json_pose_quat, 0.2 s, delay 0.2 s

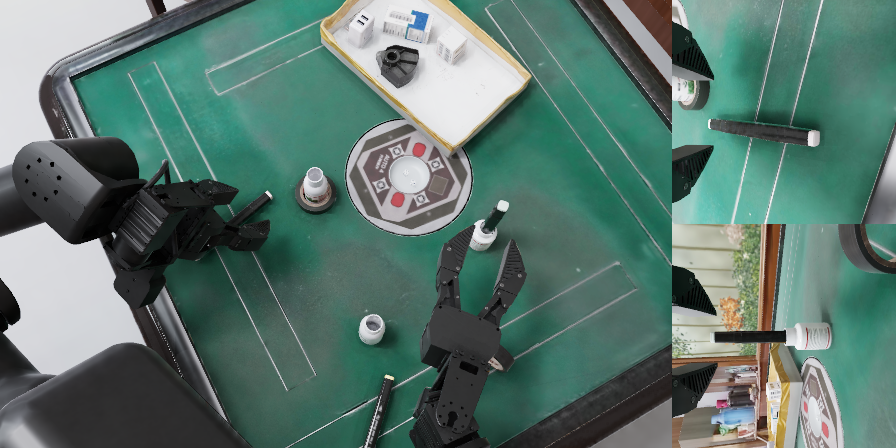R 479 -58 156, 91 33 -26, -34 94 0, 46. L 321 232 61, 55 -4 -83, 6 100 0, 62. Camera 166 -80 968, 24 21 -95, 67 -74 0
{"right": {"position": [0.479, -0.058, 0.156], "rotation": [0.598, -0.138, 0.782, 0.106], "gripper": 0.046}, "left": {"position": [0.321, 0.232, 0.061], "rotation": [0.289, 0.027, 0.957, -0.010], "gripper": 0.062}}

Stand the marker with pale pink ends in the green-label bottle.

{"right": {"position": [0.480, -0.058, 0.156]}, "left": {"position": [0.282, 0.253, 0.051], "rotation": [0.239, 0.048, 0.970, -0.010]}}
